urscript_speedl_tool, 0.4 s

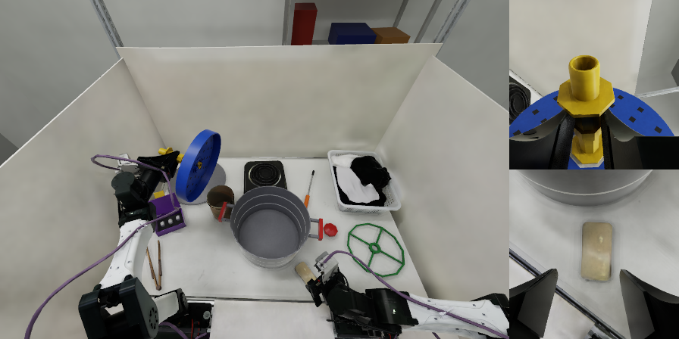R 189 778 174, -46 58 67, 82 -2 58, 68. L -284 495 495, 20 -10 97, 16 -98 -13, 24. Camera 873, -2 76 65, 100 2 0

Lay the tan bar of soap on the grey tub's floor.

speedl(in_tool([-0.006, 0.001, 0.002, -0.01, -0.02, 0.00]), a=5) # right
rq_move(52) # right
speedl(in_tool([0.000, 0.000, 0.000, 0.00, 0.00, 0.00]), a=5) # left
rq_move(255) # left
